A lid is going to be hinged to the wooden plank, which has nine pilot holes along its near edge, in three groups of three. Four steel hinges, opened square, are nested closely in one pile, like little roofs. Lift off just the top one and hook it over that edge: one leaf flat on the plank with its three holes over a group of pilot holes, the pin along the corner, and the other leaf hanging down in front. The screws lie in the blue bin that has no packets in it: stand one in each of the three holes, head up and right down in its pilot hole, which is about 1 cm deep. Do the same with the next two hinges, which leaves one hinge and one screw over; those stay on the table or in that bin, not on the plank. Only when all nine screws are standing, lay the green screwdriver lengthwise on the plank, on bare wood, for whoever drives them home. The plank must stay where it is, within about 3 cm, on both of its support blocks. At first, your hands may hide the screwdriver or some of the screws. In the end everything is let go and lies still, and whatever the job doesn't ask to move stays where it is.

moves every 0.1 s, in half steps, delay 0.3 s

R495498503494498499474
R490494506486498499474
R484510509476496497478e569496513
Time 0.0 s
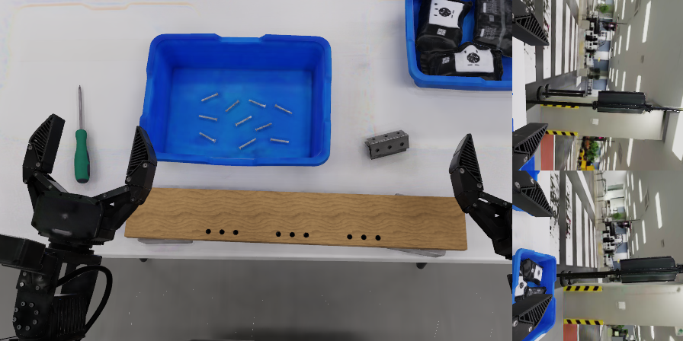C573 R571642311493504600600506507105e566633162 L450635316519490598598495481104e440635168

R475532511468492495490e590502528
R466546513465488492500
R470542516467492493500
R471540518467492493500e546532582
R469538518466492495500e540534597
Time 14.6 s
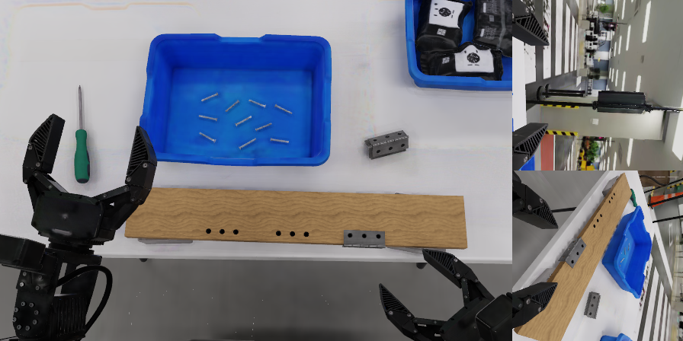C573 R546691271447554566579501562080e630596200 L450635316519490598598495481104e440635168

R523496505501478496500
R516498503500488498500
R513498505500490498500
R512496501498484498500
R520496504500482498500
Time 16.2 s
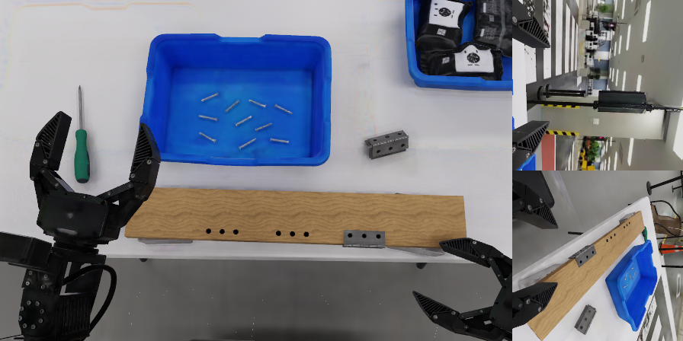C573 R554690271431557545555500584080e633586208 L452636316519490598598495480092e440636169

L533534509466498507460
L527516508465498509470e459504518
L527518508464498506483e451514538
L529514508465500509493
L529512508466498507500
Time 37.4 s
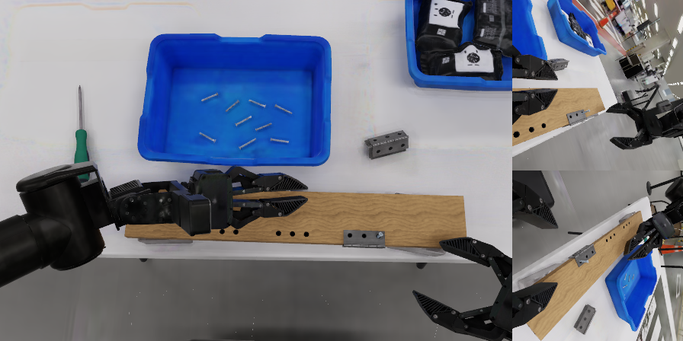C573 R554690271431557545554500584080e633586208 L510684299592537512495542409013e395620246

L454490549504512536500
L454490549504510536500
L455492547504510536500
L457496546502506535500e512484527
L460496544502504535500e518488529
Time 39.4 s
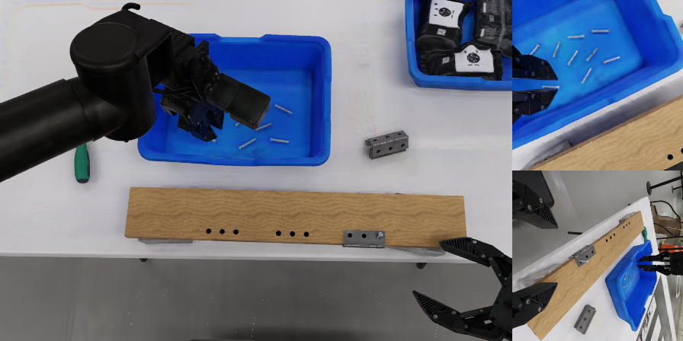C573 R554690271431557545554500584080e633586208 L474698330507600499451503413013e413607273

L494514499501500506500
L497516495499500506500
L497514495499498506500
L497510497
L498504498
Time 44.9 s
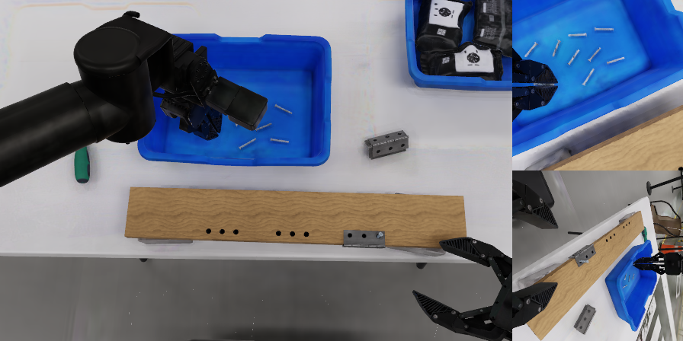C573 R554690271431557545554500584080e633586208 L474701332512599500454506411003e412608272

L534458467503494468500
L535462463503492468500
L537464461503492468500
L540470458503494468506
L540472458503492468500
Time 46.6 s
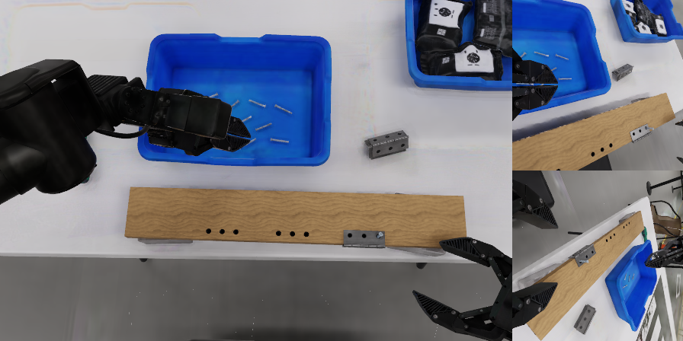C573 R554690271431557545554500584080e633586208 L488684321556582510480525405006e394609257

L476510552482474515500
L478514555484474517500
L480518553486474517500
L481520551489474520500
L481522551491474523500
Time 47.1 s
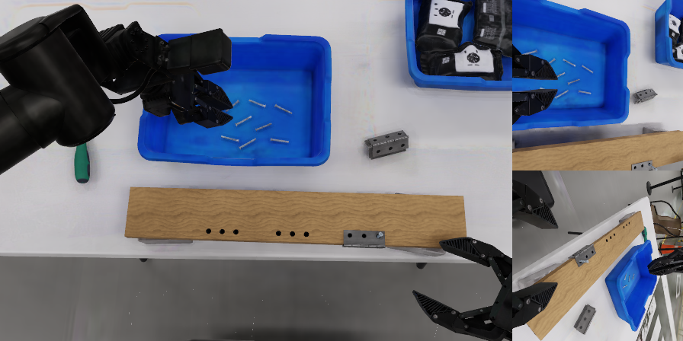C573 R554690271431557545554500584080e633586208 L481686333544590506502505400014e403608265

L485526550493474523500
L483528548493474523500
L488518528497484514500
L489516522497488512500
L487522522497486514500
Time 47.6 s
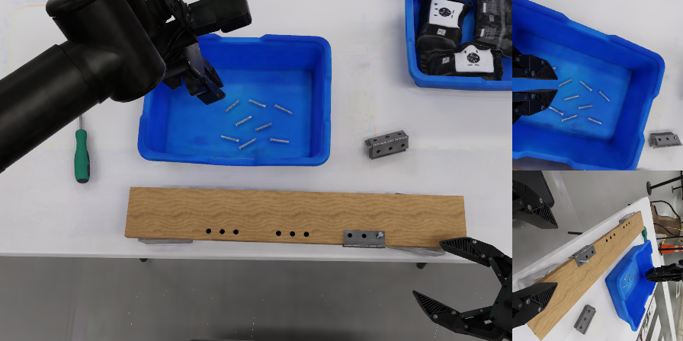C573 R554690271431557545554500584080e633586208 L476692345525597505525499403014e419608276

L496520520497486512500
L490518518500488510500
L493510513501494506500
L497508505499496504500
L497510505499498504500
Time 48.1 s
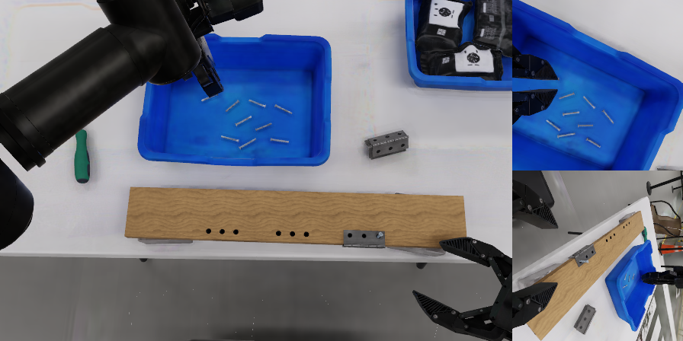C573 R554690271431557545554500584080e633586208 L474697351514599505537499407014e431608280

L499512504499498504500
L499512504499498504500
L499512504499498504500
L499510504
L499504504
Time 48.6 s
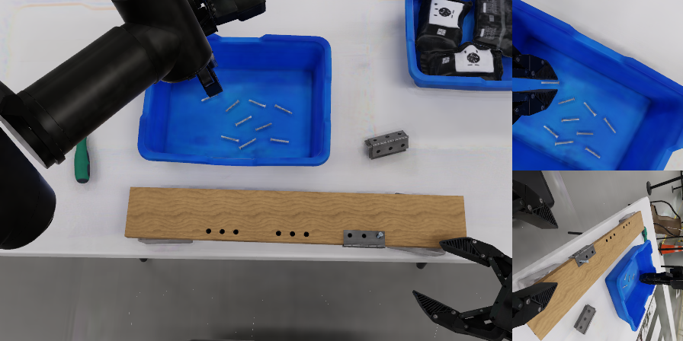C573 R554690271431557545554500584080e633586208 L474701352510599504540500408014e436608281

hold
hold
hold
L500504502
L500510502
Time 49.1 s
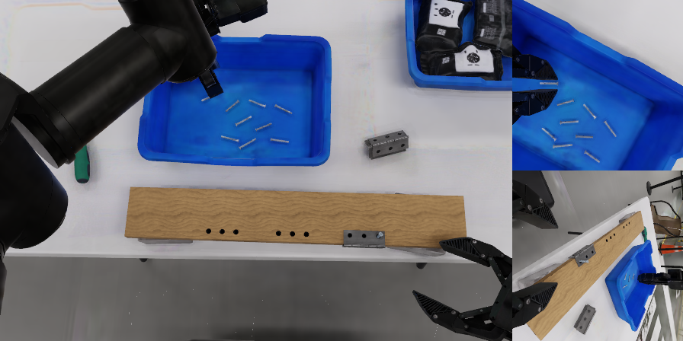C573 R554690271431557545554500584080e633586208 L473702352509600504541500409014e439609281

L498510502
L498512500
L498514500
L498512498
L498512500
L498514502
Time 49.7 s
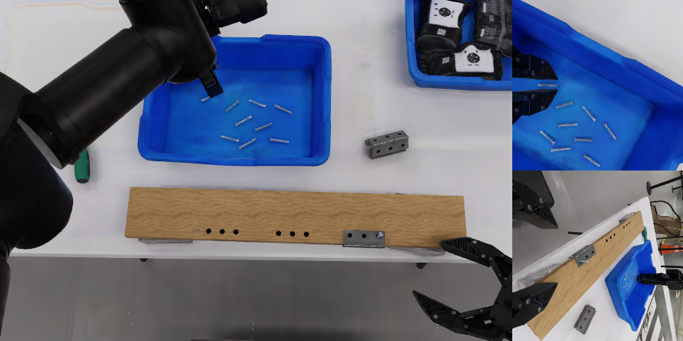C573 R554690271431557545554500584080e633586208 L473704353509600504541500409014e440609281

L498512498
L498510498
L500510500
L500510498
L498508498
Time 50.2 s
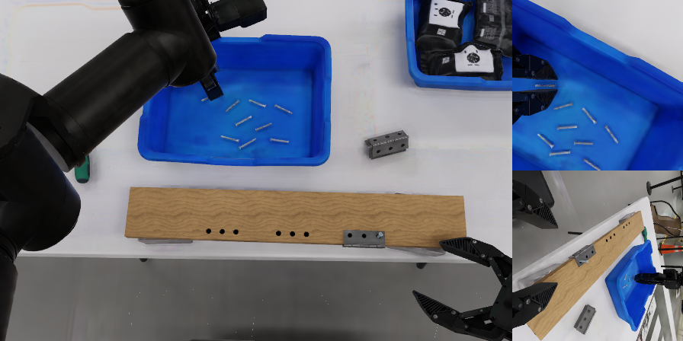C573 R554690271431557545554500584080e633586208 L473707353509600504541500409014e442610281

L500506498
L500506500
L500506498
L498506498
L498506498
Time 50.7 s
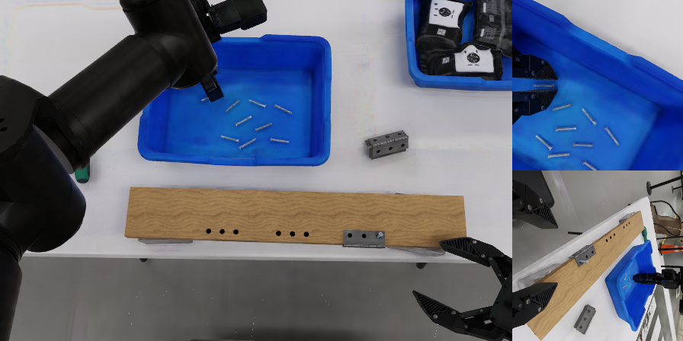C573 R554690271431557545554500584080e633586208 L473708353509600504541500409014e443610280

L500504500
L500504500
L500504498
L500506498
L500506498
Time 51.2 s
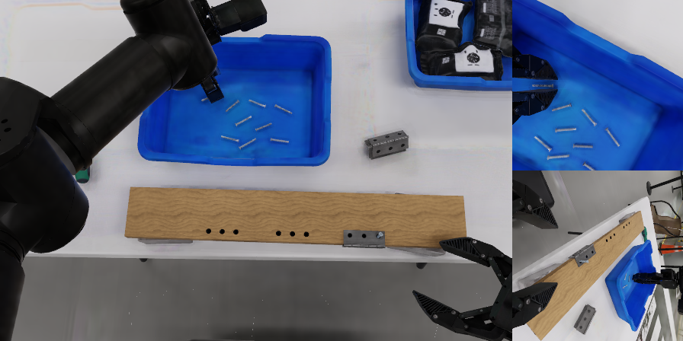C573 R554690271431557545554500584080e633586208 L473709353509600504541500409014e444611280

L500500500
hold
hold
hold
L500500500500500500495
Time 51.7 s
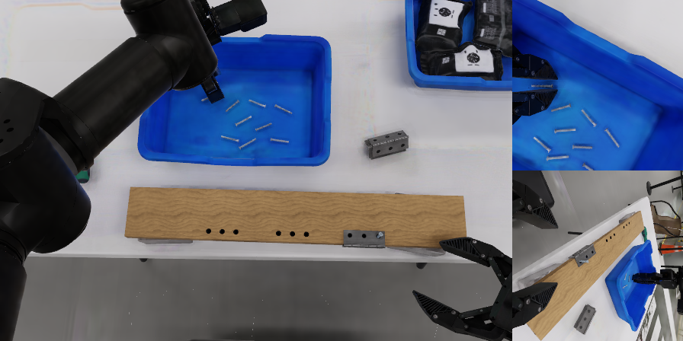C573 R554690271431557545554500584080e633586208 L473709353509600504541500409015e444611280

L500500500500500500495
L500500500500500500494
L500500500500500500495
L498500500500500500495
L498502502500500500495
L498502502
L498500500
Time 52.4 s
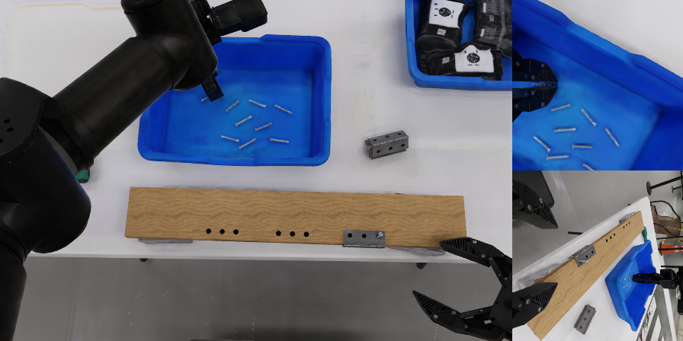C573 R554690271431557545554500584080e633586208 L473709353509600504541500409005e444611280

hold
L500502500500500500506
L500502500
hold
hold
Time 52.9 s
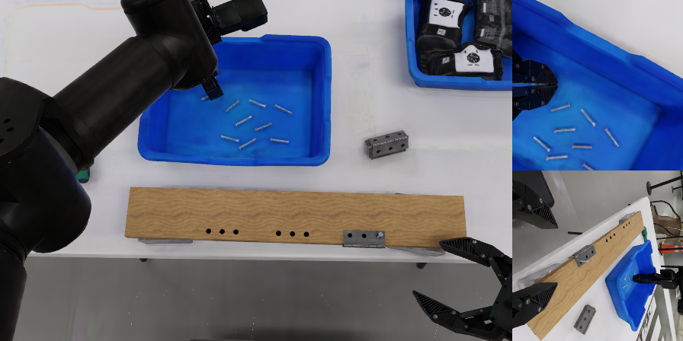C573 R554690271431557545554500584080e633586208 L473709353509600504541500409003e444611280

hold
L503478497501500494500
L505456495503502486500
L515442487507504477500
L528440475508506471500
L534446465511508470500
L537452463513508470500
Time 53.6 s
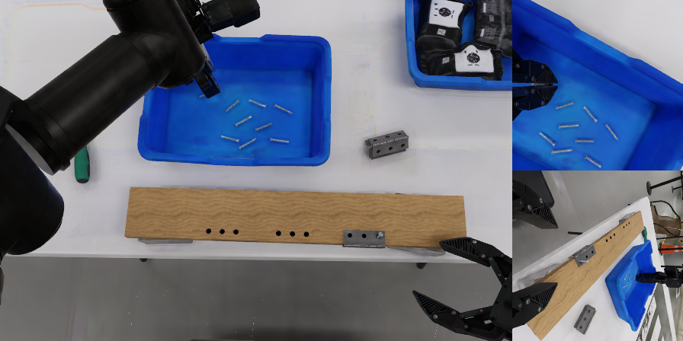C573 R554690271431557545554500584080e633586208 L473704352515599506540499408003e435611279

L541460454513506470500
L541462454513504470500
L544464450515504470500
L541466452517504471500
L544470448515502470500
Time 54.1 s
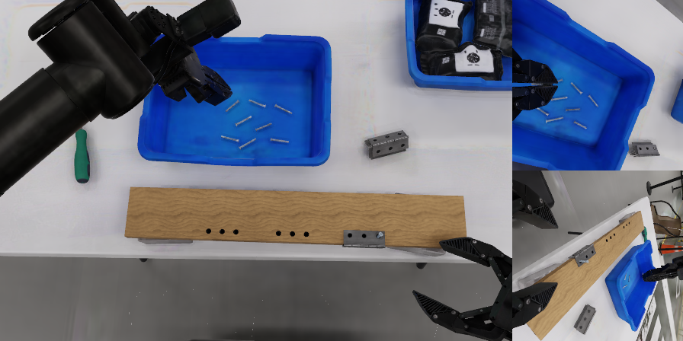C573 R554690271431557545554500584080e633586208 L481692343540590514536499407003e413615268

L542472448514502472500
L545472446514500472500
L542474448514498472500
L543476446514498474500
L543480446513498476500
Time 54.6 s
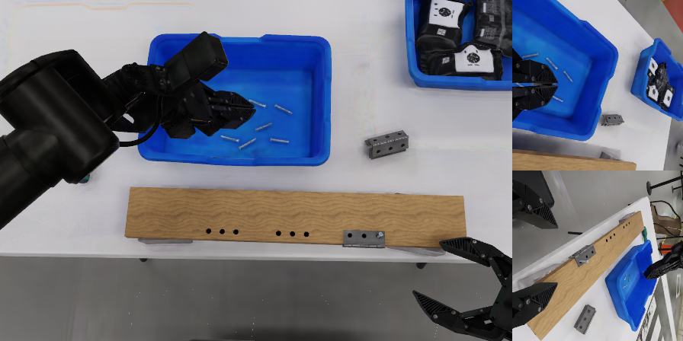C573 R554690271431557545554500584080e633586208 L492685331562574526535504406003e401622252

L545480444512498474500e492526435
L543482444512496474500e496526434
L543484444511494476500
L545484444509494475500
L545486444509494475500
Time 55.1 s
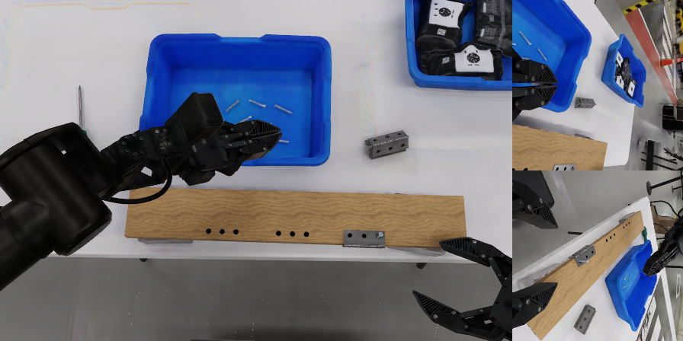C573 R554690271431557545554500584080e633586208 L502679319576554536539507408003e396627236

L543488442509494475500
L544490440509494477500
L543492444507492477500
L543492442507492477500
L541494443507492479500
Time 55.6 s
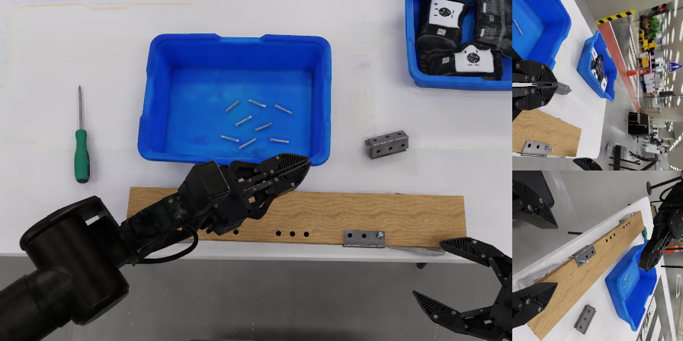C573 R554690271431557545554500584080e633586208 L513675306583532546546508412003e398632222

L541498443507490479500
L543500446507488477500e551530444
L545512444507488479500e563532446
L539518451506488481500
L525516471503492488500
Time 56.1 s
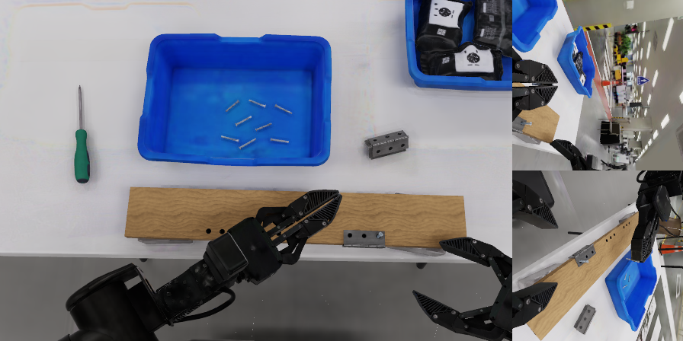C573 R554690271431557545554500584080e633586208 L524672292582511556555505417003e406638210

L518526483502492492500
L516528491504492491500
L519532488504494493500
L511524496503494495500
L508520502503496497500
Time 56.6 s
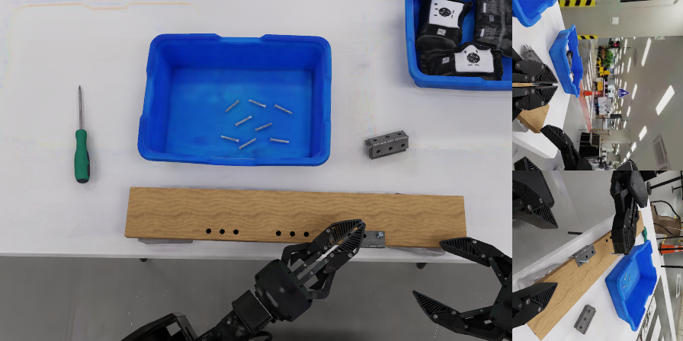C573 R554690271431557545554500584080e633586208 L532676283577497563563501423003e419644202

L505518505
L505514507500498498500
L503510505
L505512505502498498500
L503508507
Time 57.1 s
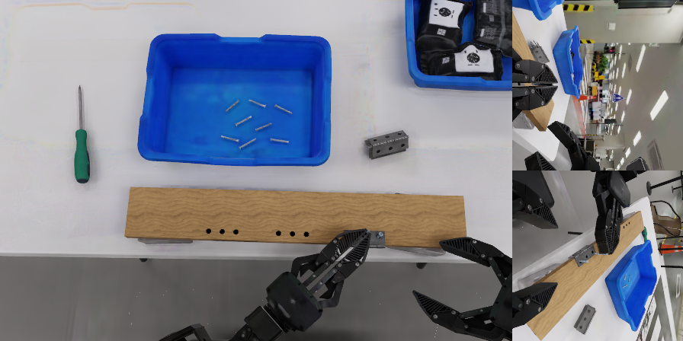C573 R554690271431557545554500584080e633586208 L534682282575493566566500425003e427647202

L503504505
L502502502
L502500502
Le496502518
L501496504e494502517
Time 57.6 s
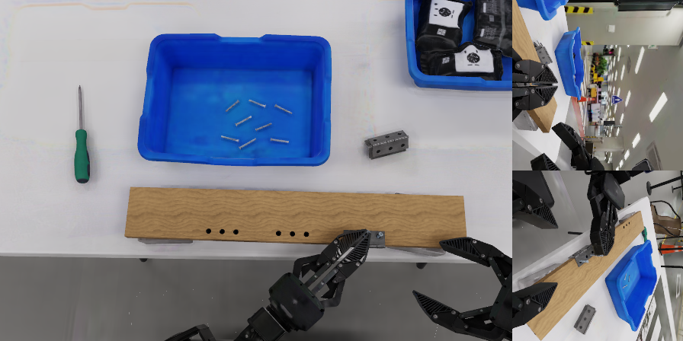C573 R554690271431557545554500584080e633586208 L534685282574492567567500426003e430648203

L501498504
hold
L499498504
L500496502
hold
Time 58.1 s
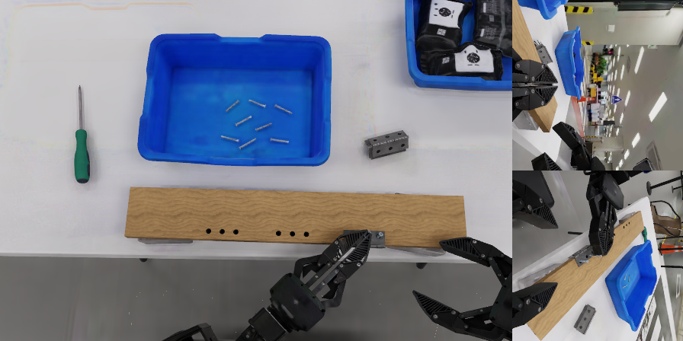C573 R554690271431557545554500584080e633586208 L535686282574492567567500426003e430648205

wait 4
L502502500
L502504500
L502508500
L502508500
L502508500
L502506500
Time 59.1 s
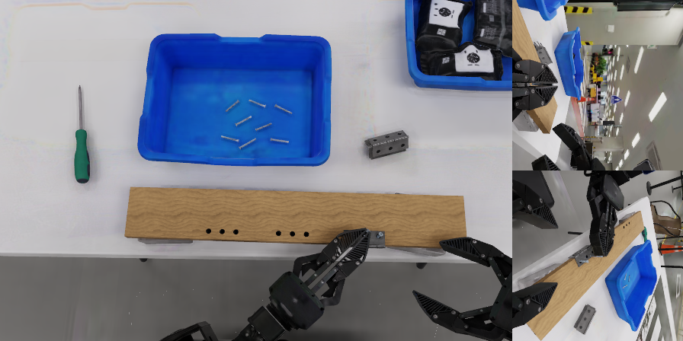C573 R554690271431557545554500584080e633586208 L534686283574492567567500426003e430648206

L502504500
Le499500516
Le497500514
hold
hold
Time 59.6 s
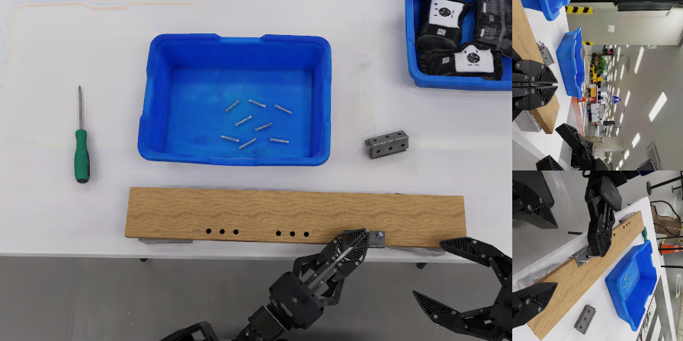C573 R554690271431557545554500584080e633586208 L534687283574492567567500426003e431649206

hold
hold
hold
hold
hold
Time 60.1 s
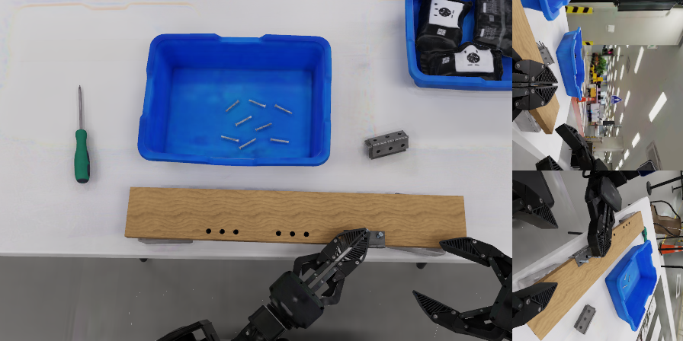C573 R554690271431557545554500584080e633586208 L535687283574492567567500426003e431649208

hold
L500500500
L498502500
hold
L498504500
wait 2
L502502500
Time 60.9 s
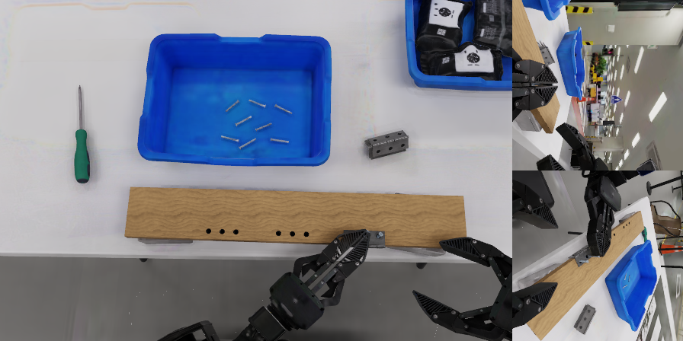C573 R554690271431557545554500584080e633586208 L534687283574492567567500426003e431649208

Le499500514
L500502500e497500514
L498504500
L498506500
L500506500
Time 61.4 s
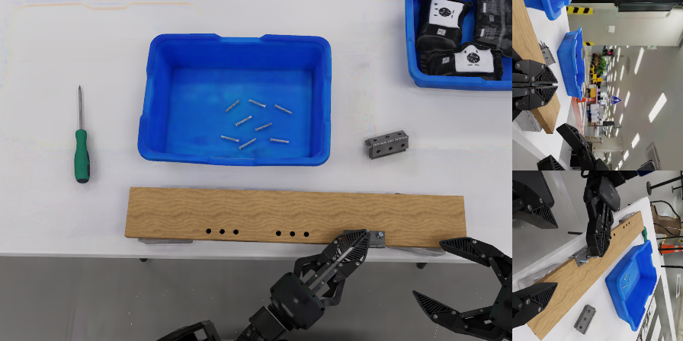C573 R554690271431557545554500584080e633586208 L535688283574491567567500426003e431649209

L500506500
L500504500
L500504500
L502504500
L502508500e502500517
